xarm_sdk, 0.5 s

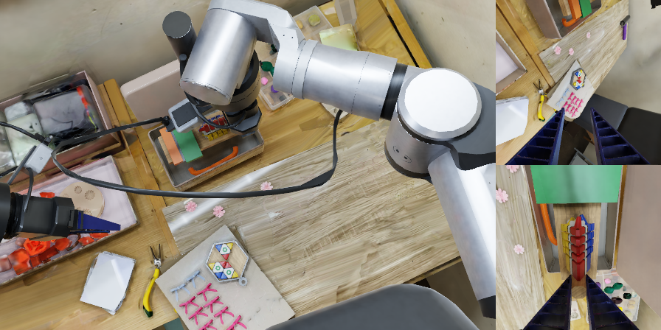R 460 -61 97, 0 -1 -100, 99 10 0, 19. L 329 196 161, -23 -73 -64, -20 -61 77, 36. Camera 181 19 957, 21 -7 -97, -32 -95 0
right.set_servo_cartesian([460.4, -60.9, 97.1, -179.9, 0.3, 95.8])
right.set_gripper_position(157)
left.set_servo_cartesian([329.3, 195.7, 160.8, 129.8, 0.0, -17.8])
left.set_gripper_position(296)

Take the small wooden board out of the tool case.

right.set_servo_cartesian([355.7, -63.1, 102.9, -180.2, 0.0, 77.3])
right.set_gripper_position(44)
left.set_servo_cartesian([329.2, 195.7, 160.7, 129.8, -0.1, -17.8])
left.set_gripper_position(288)
